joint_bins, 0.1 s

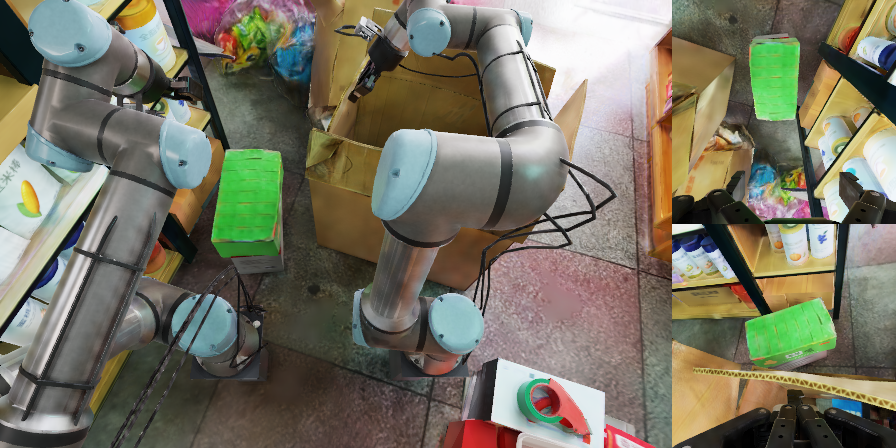R joints 83 -79 88 -88 -62 96, 548 -58 688, -11 49 -87, 95 -21 -24, 0. L joints 72 -127 111 -104 -81 -15, 378 309 849, 52 0 -86, 2 100 1, 88. Camera -188 13 1421, 46 -3 -89, -1 -100 2

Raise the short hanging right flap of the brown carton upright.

132 130 125 127 127 133 0 128 128 128 128 128 128 255
